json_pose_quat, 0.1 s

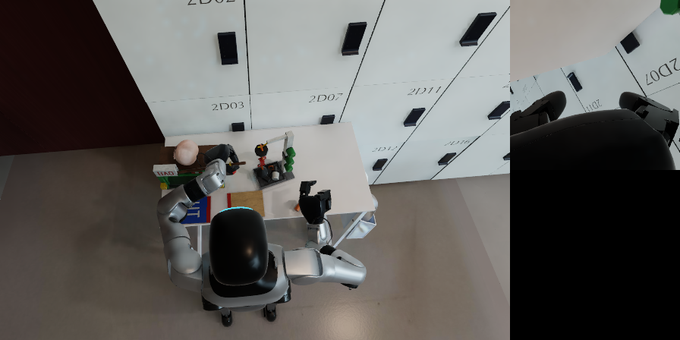R 275 -259 129, 76 -53 -39, 65 57 50, 57, tips -18 50 129, -20 117 126, -50 44 58. L 372 19 167, -1 -53 -85, 100 1 -2, 9, tips 7 76 120, 8 91 126, 46 41 54. Camera -126 -34 1085, 46 -1 -89, -7 -100 -2
{"right": {"position": [0.275, -0.259, 0.129], "rotation": [0.553, 0.466, 0.690, -0.008], "gripper": 0.057, "thumb": [-0.018, 0.050, 0.129], "index": [-0.020, 0.117, 0.126], "middle": [-0.050, 0.044, 0.058]}, "left": {"position": [0.372, 0.019, 0.167], "rotation": [0.189, 0.675, 0.685, -0.199], "gripper": 0.009, "thumb": [0.007, 0.076, 0.120], "index": [0.008, 0.091, 0.126], "middle": [0.046, 0.041, 0.054]}}

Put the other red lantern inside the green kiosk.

{"right": {"rotation": [0.554, 0.466, 0.690, -0.007], "gripper": 0.063, "thumb": [-0.018, 0.051, 0.129], "index": [-0.019, 0.117, 0.126]}, "left": {"position": [0.372, 0.021, 0.164], "rotation": [0.185, 0.674, 0.689, -0.192], "gripper": 0.000}}
